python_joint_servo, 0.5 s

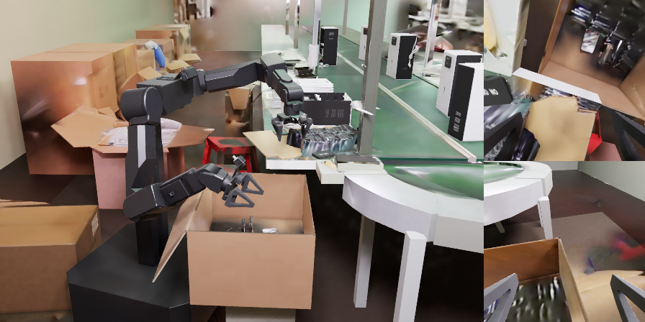R joints -10 20 -13 -108 -24 7 52, 488 -346 25, 94 2 -34, 2 -100 1, 99. L joints 102 -21 -103 83 102 9 -83, 497 66 107, 1 2 -100, -77 -63 -2, 99. Camera 902 -1604 631, -32 88 -34, 94 34 0
right.servo_j([-0.175, 0.352, -0.234, -1.893, -0.413, 0.115, 0.905])
right.gripper.move(0.099)
left.servo_j([1.778, -0.365, -1.803, 1.451, 1.781, 0.165, -1.454])
left.gripper.move(0.099)

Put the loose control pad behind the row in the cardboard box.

left.servo_j([1.726, -0.366, -1.898, 0.921, 1.815, -0.280, -1.441])
left.gripper.move(0.100)
